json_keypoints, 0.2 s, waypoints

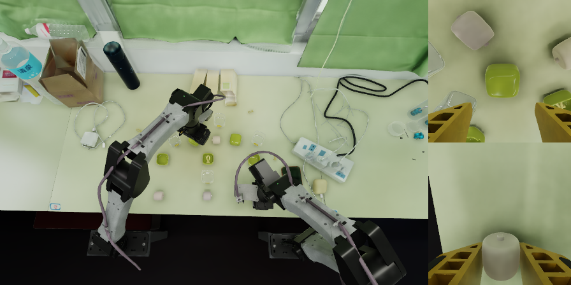R 162 -167 21, -1 19 -98, 100 -1 -2, 32. L 383 65 63, -2 1 -100, -50 -86 0, 61. Camera 70 -26 903, 32 1 -95, 1 -100 -1
{"right": {"points": [163.9, -189.6, 138.8, 136.4, -167.0, 21.4, 188.0, -167.3, 20.6]}, "left": {"points": [385.1, 63.0, 183.4, 362.8, 29.5, 63.3, 403.8, 99.6, 63.6]}}

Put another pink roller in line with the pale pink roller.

{"right": {"points": [163.9, -190.2, 140.7, 143.9, -167.0, 23.1, 182.3, -167.2, 22.8]}, "left": {"points": [385.1, 63.0, 183.4, 362.6, 29.2, 63.3, 404.0, 100.0, 63.6]}}
